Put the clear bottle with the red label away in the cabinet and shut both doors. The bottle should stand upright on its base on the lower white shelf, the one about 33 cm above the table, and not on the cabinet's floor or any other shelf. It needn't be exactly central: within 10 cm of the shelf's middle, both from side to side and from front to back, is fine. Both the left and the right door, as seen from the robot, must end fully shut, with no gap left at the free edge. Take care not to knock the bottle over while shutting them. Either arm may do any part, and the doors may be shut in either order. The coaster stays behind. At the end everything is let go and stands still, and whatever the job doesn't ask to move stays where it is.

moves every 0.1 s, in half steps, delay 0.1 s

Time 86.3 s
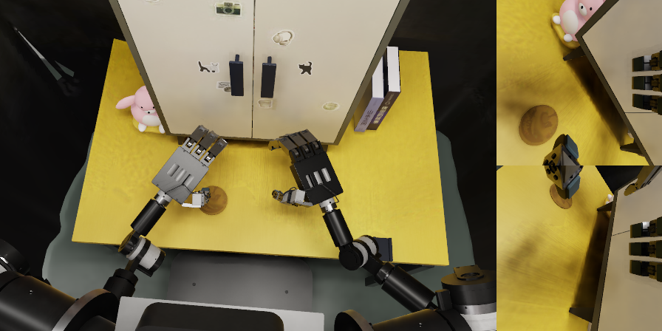C569 R528796351466593511477503403112e627770255 L472801355501597525497475597114e410765237

R498484476 L498486476
R498484476 L498486476
R498486478 L498486476e480496479
R498486478 L498488476e478496480
R499488482 L497490482
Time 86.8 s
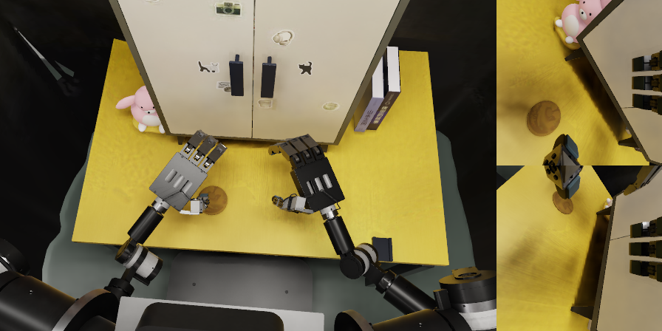C569 R528792345466593512477504403112e627770250 L472797349501597525497475597114e408763232

R497496492 L499496492
R498500498
hold
hold
hold
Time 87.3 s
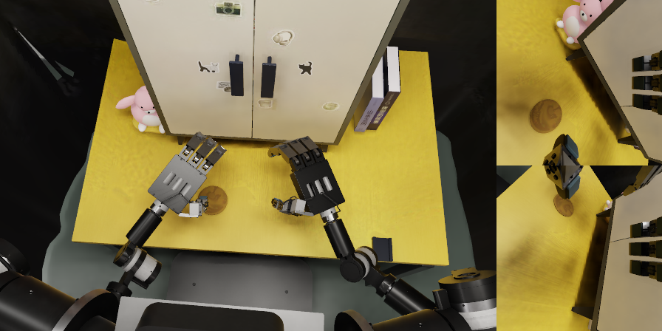C569 R527791344465593511477503403112e628770249 L472796348501597525497475597114e406763230

hold
hold
hold
hold
hold
